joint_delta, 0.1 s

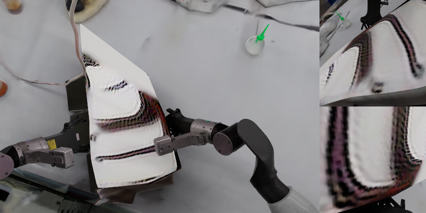R joints 10 40 -29 -110 -29 8 52, 423 -84 84, 43 56 -70, 78 16 61, 0. L joints 4 60 22 -108 -4 -5 -35, 386 157 92, 43 -72 -55, -85 -12 -51, 71. Camera 152 5 875, 37 -8 -92, -5 -100 7

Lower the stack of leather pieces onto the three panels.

R518447471490479508503500 L521523477509468452501499
